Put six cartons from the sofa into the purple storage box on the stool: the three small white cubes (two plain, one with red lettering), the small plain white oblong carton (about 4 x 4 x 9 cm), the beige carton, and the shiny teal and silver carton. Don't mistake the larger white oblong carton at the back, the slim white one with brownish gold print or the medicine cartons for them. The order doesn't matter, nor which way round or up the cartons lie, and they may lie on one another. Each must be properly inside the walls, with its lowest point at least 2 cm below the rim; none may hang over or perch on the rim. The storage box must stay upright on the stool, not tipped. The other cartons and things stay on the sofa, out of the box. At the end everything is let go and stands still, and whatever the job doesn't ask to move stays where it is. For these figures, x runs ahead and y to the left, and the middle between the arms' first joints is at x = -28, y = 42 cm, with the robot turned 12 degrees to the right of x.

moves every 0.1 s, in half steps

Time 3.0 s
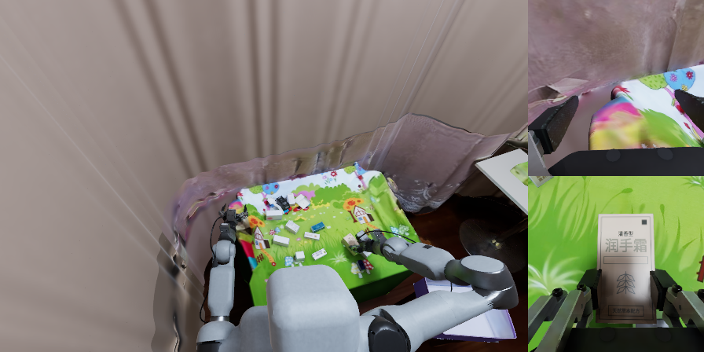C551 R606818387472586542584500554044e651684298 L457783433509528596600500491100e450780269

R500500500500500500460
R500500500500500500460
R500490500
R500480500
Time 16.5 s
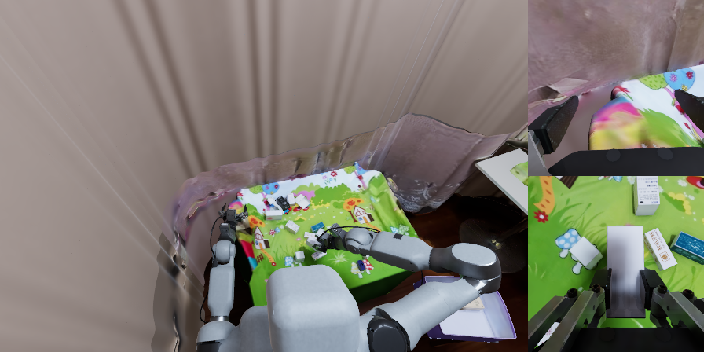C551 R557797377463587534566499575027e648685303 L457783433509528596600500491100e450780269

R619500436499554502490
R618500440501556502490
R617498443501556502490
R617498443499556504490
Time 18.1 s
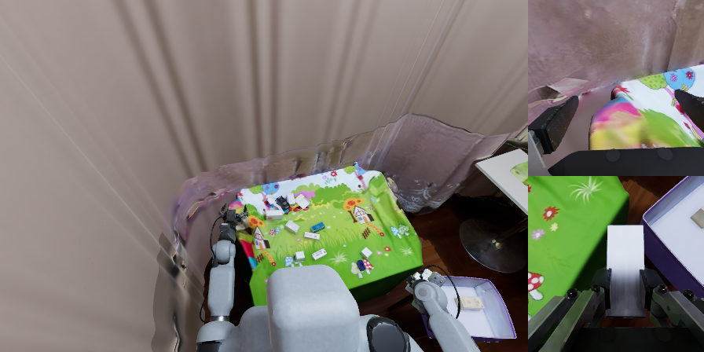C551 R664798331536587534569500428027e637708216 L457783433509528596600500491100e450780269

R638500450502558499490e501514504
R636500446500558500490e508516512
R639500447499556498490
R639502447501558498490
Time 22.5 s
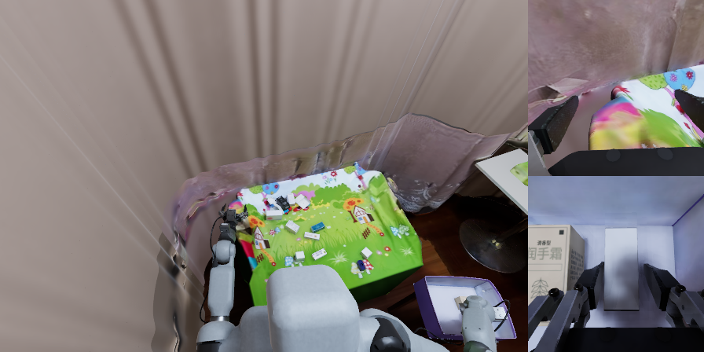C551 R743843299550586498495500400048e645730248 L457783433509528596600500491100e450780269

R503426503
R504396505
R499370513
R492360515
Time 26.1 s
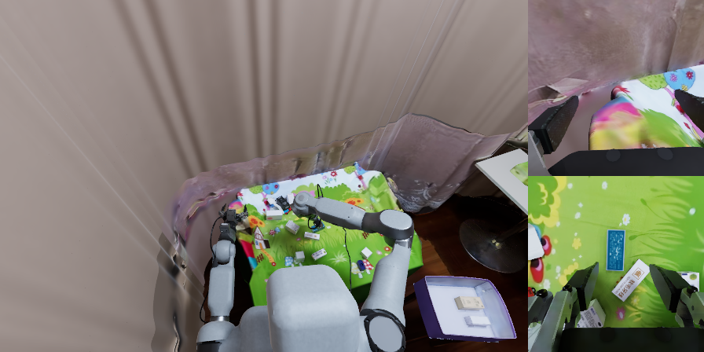C551 R563799407531594514542500409060e609700347 L457783433509528596600500491100e450780269

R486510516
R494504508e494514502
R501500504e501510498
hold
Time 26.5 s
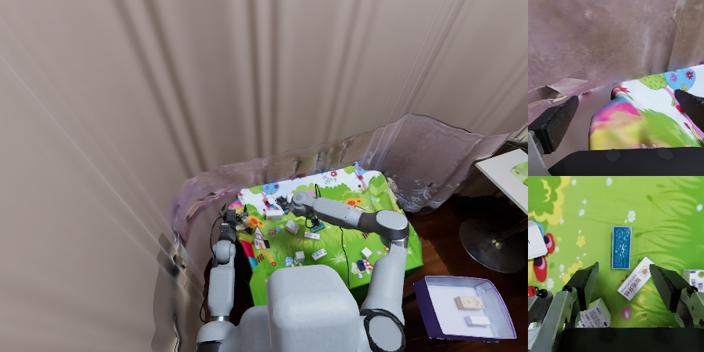C551 R561800408531594514541500409060e607703348 L457783433509528596600500491100e450780269

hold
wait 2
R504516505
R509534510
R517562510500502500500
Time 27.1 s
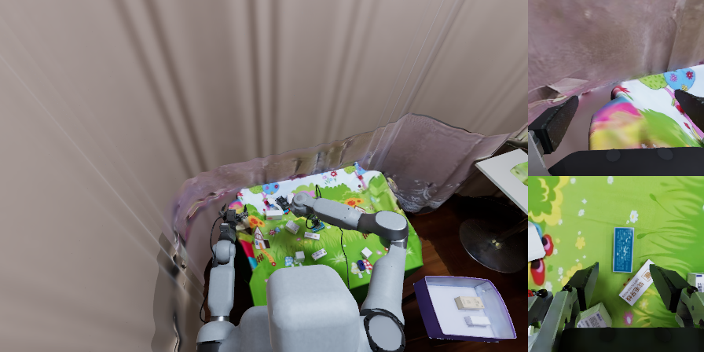C551 R562804410531594515541501409060e607705347 L457783433509528596600500491100e450780269

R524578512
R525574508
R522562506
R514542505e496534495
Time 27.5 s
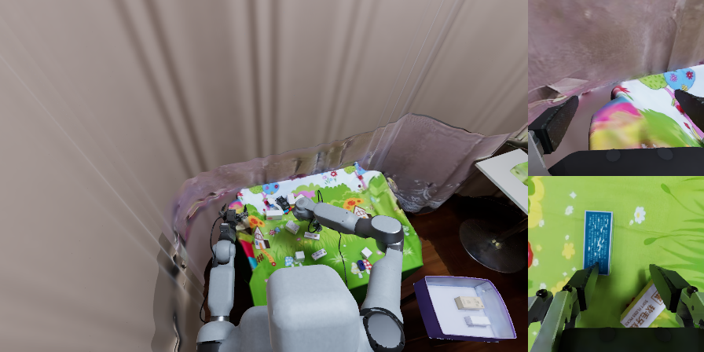C551 R566816412531594515541501409060e606712347 L457783433509528596600500491100e450780269

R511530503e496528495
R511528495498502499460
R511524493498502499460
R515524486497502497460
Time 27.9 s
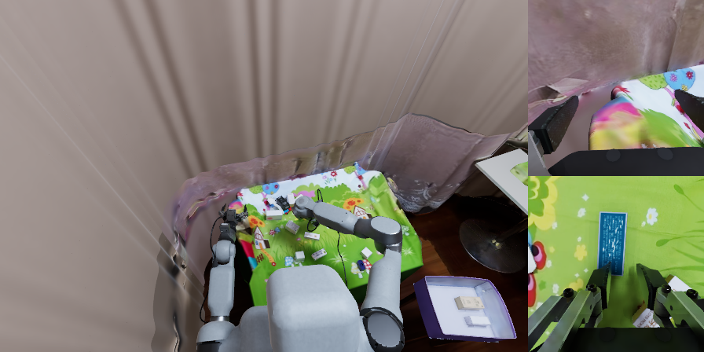C551 R565816415529594517541504409026e605713347 L457783433509528596600500491100e450780269

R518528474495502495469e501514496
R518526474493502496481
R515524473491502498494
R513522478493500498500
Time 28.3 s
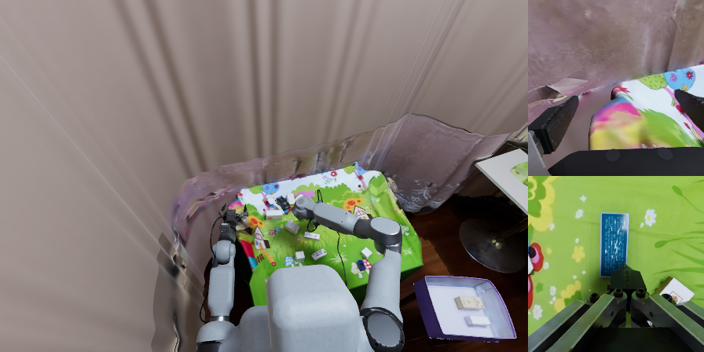C551 R566816415530594517541503409000e605714346 L457783433509528596600500491100e450780269

R513522478
R513522480
R513522480
R513522480
R513522480
R513520480
R513520480
R513522480
R514522482
R514522482
R508498490495502497514
R501474498495502497512
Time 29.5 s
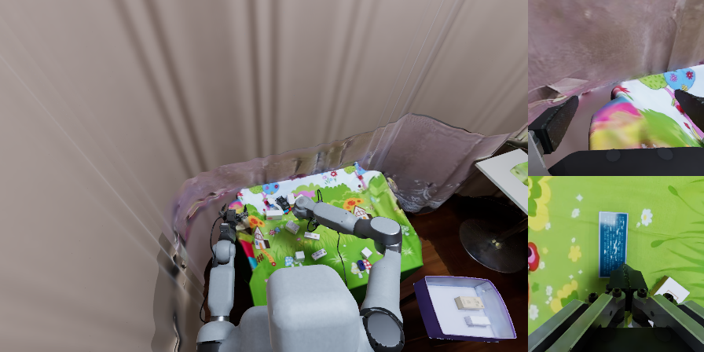C551 R566816413531594514540501408006e605713347 L457783433509528596600500491100e450780269

R501460512497504503540
R502452529498506509540
R508462529497508511540
R509472526497508511522
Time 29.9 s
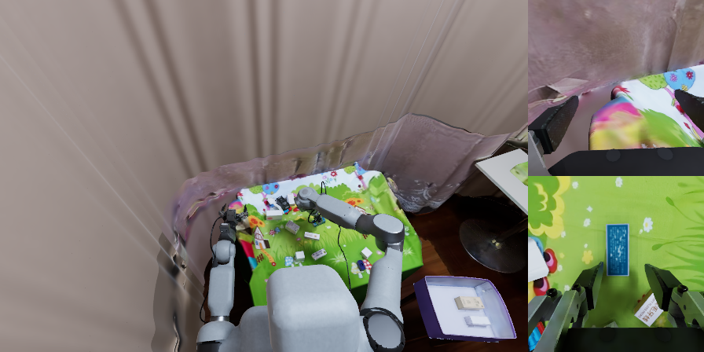C551 R566808417526596511537500407054e606710347 L457783433509528596600500491100e450780269

R506486515498504507510
R504494507
hold
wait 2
R501508504
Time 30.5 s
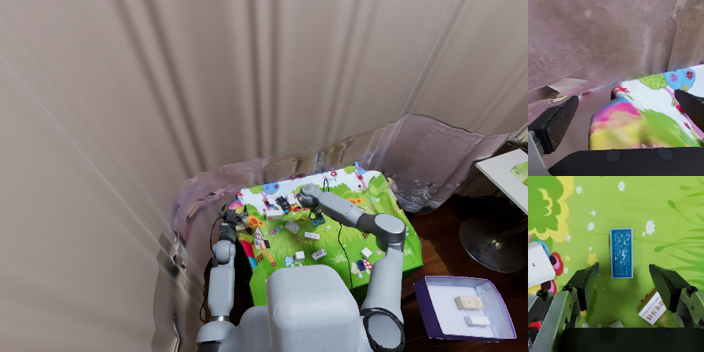C551 R567807419524597510536501407060e606710347 L457783433509528596600500491100e450780269

R500518508500502500500
R504538507
R508550506
R513548503
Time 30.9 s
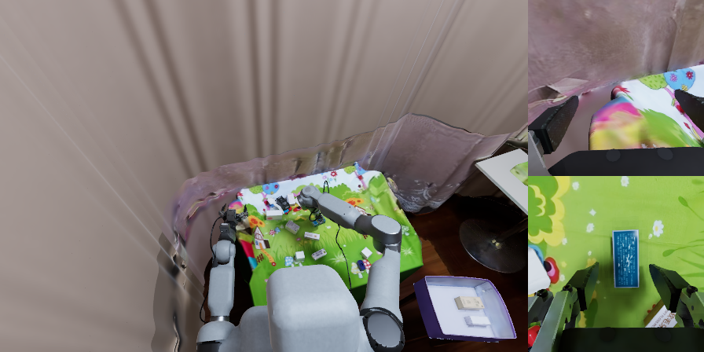C551 R568814420524597510535501406060e604714347 L457783433509528596600500491100e450780269

R511540501e492534494
R507528502e495530495
R501522498
R498510501500500500460
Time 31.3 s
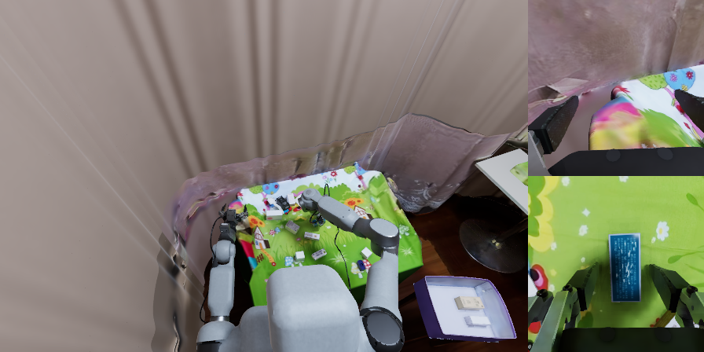C551 R570819420524597509535500406055e604718346 L457783433509528596600500491100e450780269

R499502502500500500460
R499500502500500500460
R499500502500500500470
R498500501500500500476
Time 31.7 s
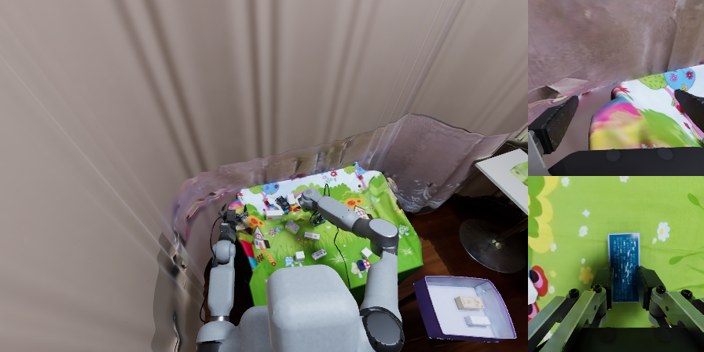C551 R570820421524597509535500406025e603718346 L457783433509528596600500491100e450780269

R496500501500500500476
R498500501500500500476
hold
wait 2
R500482500
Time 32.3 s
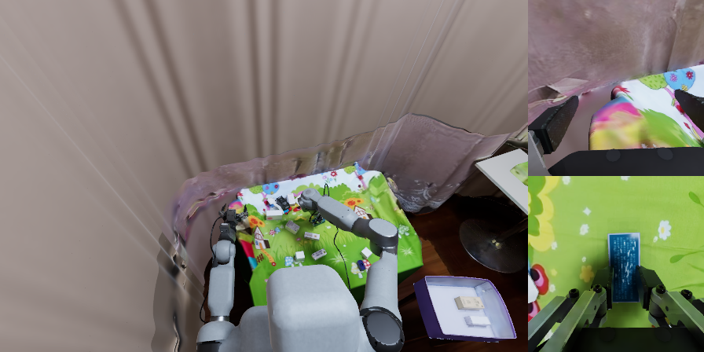C551 R569819421524597509535500406025e604717346 L457783433509528596600500491100e450780269

R500464500
R508424498
R514398492
R548402470
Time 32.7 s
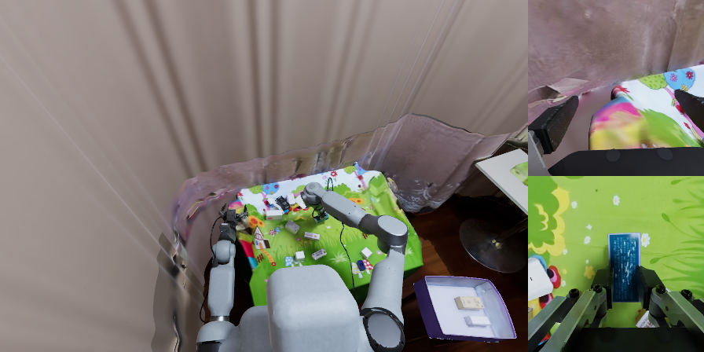C551 R573804419525597509534500406025e611711344 L457783433509528596600500491100e450780269

R578422445502502501490
R605460423500506500490
R606484419500506500490
R608500416500508500490e591470417
